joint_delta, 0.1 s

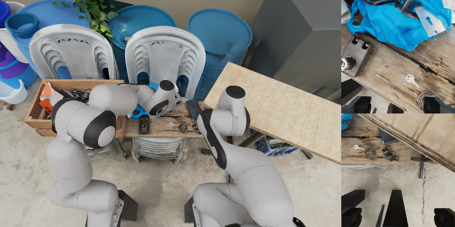R joints 0 -41 0 -159 -1 119 44, 323 -278 326, 1 -1 -100, 2 -100 1, 78. L joints -5 20 -27 -125 19 143 -32, 478 -18 162, 4 3 -100, 52 -86 0, 58. Camera -105 -43 1180, 50 -1 -87, 3 -100 2

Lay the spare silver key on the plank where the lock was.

L516503483506466483538502
